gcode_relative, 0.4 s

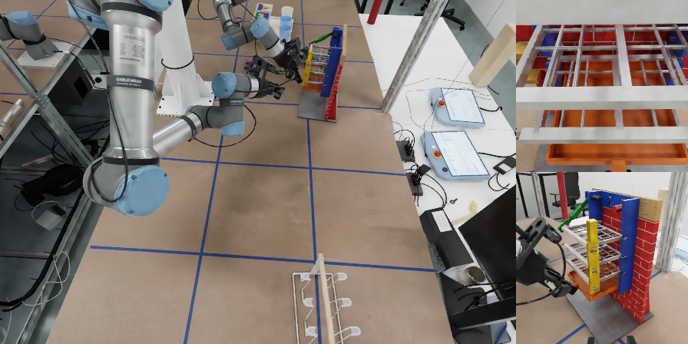R 440 -236 276, 58 65 -50, 74 -67 0, 32. L 546 19 130, 64 -8 -76, -13 -99 -1, 14. Camera 403 -1124 972, -2 58 -82, 100 6 1

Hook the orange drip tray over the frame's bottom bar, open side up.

T1 G91 G1 X0.0 Y0.0 Z0.0 A0.0 B0.0 C0.0 S32.0
T2 G91 G1 X0.2 Y-0.1 Z-3.9 A0.0 B0.0 C0.0 S0.0
